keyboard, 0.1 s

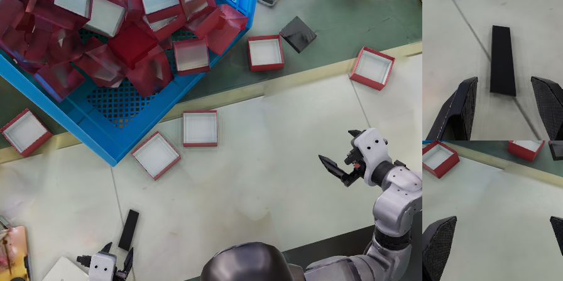R 265 781 207, -50 58 64, 79 1 62, 82. L -208 925 1, 20 59 78, 97 -1 -24, 47. Camera 964, 0 96 27, 100 0 0

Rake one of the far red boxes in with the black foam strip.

L> x1
